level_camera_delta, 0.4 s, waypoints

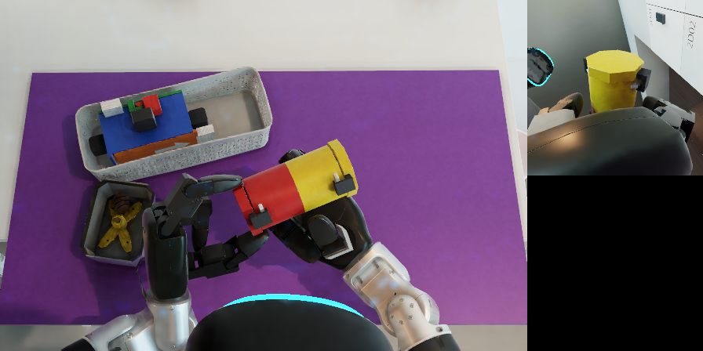R 30 660 250, -31 -94 11, -30 21 93, 70, tips -33 40 137, -36 122 128, -56 41 57. L -28 651 222, 91 -15 39, -38 -70 60, 55, tips 7 51 133, 7 116 137, 44 42 57. Camera 855, -1 93 37, 100 1 0

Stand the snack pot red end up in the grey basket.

R511536495500500499505i500499500 L464436498491504535456t500500500i500500500m500500500
